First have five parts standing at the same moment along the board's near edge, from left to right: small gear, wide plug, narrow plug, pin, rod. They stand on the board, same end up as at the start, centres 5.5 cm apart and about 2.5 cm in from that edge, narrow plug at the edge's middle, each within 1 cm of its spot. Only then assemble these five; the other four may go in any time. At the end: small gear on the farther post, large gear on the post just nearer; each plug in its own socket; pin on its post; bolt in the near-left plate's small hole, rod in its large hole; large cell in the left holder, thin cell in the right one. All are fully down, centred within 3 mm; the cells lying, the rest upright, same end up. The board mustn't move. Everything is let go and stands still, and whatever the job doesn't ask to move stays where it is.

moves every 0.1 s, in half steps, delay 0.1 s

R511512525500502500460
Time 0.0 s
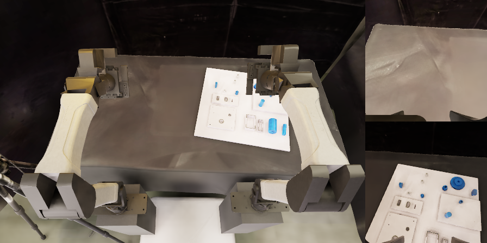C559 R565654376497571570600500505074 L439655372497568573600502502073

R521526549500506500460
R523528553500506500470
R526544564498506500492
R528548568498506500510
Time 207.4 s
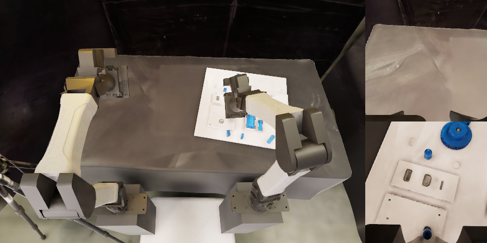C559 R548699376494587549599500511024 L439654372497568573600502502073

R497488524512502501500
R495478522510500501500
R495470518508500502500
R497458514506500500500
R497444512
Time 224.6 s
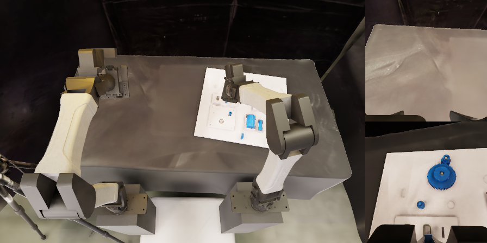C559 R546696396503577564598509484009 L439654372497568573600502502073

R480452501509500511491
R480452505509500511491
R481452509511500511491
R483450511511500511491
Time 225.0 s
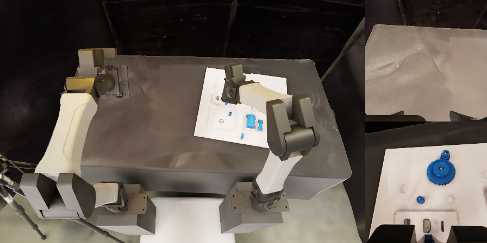C559 R546696394503578562598509484009 L439654372497568573600502502073

R483452511513498511491
R483452513513498511491
R485454513514498509491
R487468513510500507491
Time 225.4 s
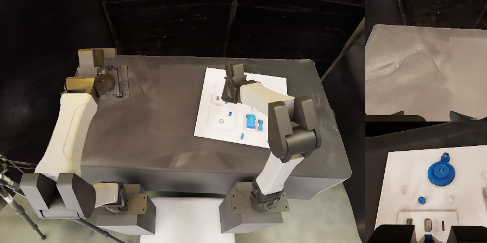C559 R545693394502577564598511484009 L439654372497568573600502502073

R491484512506500504491
R493492510
R497492510
R497492510
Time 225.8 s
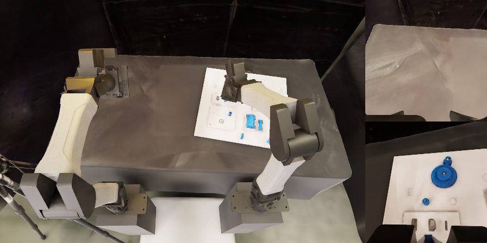C559 R544691395500576565598514484009 L439654372497568573600502502073

R499494510
R500496508
R500500504
hold
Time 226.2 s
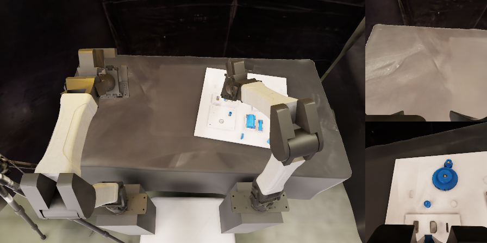C559 R544689396500575566598515484009 L439654372497568573600502502073

hold
hold
R502504500
R500504500
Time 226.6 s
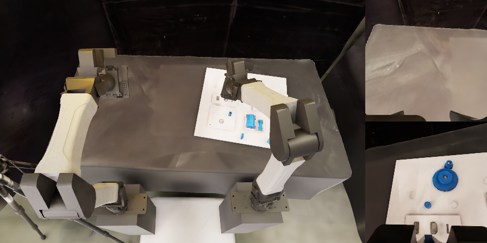C559 R543689396499575567598515484009 L439654372497568573600502502073

R500504498
R502506498
R500506498
R500506498
R500506498
R508508506
R513512513496498500491
R513510515
R515510517
R517508515
